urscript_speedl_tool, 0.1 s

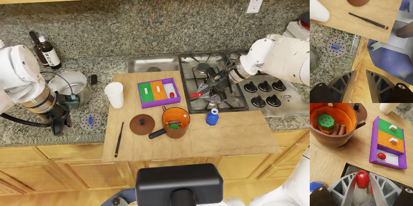R 184 587 551, -58 80 16, -31 -39 87, 23. L -300 513 350, 2 98 18, 33 16 -93, 17. Camera 722, -2 76 65, 100 3 0

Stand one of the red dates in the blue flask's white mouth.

speedl(in_tool([-0.018, -0.057, -0.030, -0.15, 0.34, 0.66]), a=5) # right
rq_move(218) # right
speedl(in_tool([0.000, 0.000, 0.000, 0.00, 0.00, 0.00]), a=5) # left
rq_move(202) # left
